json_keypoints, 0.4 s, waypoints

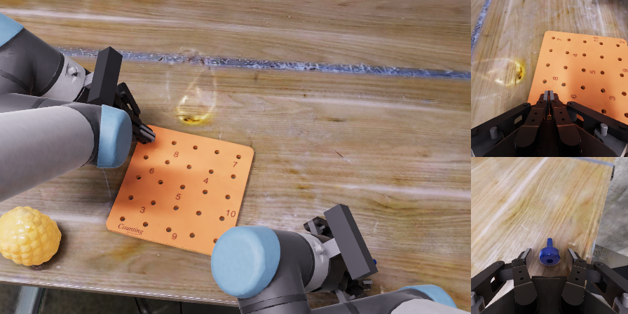R 365 -165 31, 24 -59 -77, -92 -38 0, 55. L 557 193 52, 2 -57 -82, -100 -4 0, 1. Camera 152 1 752, 47 4 -88, 8 -100 0
{"right": {"points": [335.5, -93.6, 123.6, 399.2, -150.5, 31.4, 330.3, -179.0, 31.5]}, "left": {"points": [553.8, 261.7, 150.2, 546.0, 192.4, 51.9, 567.0, 193.3, 51.9]}}

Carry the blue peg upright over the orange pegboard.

{"right": {"points": [336.1, -95.5, 121.4, 397.6, -153.0, 29.0, 332.5, -180.0, 29.3]}, "left": {"points": [552.0, 263.4, 145.7, 545.0, 194.2, 47.4, 565.0, 195.0, 47.4]}}
